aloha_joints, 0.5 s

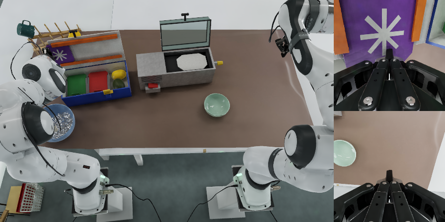R joints -8 -23 -2 -112 -1 89 -13, 418 -476 376, 0 -1 -100, 9 -100 1, 0. L joints -15 -13 25 -152 -15 191 109, 560 586 195, 74 18 -65, -64 -14 -76, 0. Camera -230 27 1163, 44 -1 -90, -2 -100 0
[-0.265, -0.221, 0.445, -2.650, -0.262, 3.327, 1.906, 0.00, -0.141, -0.401, -0.031, -1.959, -0.023, 1.557, -0.230, 0.00]

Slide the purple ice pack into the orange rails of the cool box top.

[-0.502, -0.328, 0.811, -2.654, -0.175, 3.289, 2.016, 0.01, -0.141, -0.401, -0.031, -1.959, -0.023, 1.557, -0.230, 0.00]
